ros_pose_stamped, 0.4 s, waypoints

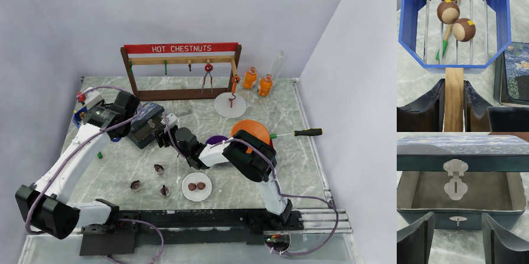R 351 145 103, 70 70 -14, 71 -71 0, 44. L 274 313 248, 53 64 -56, 77 -64 -1, 16. Camera -175 17 953, 52 -4 -85, -2 -100 3
right_pose: {position: {x: 0.3505, y: 0.1448, z: 0.1029}, orientation: {x: -0.697, y: -0.290, z: -0.606, w: 0.250}}
right_gripper: {position: 0.0439}
left_pose: {position: {x: 0.2736, y: 0.3133, z: 0.2480}, orientation: {x: -0.800, y: -0.371, z: -0.425, w: 0.204}}
left_gripper: {position: 0.0159}

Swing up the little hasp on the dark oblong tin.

right_pose: {position: {x: 0.3708, y: 0.1649, z: 0.1012}, orientation: {x: -0.685, y: -0.281, z: -0.622, w: 0.253}}
right_gripper: {position: 0.0444}
left_pose: {position: {x: 0.2735, y: 0.3134, z: 0.2479}, orientation: {x: -0.800, y: -0.371, z: -0.425, w: 0.204}}
left_gripper: {position: 0.0005}
